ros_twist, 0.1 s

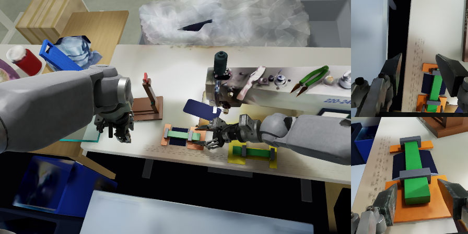R 488 84 24, 10 89 -46, 99 -11 0, 55. L 428 288 175, 1 14 -99, 100 -1 1, 44. Camera 154 -2 870, 44 18 -88, 8 -98 -16

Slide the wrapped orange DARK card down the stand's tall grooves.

right_twist: {linear: {x: 0.004, y: 0.011, z: -0.012}, angular: {x: 0.02, y: 0.00, z: -0.02}}
right_gripper: {position: 0.053}
left_twist: {linear: {x: 0.000, y: 0.000, z: 0.000}, angular: {x: 0.00, y: 0.00, z: 0.00}}
left_gripper: {position: 0.045}
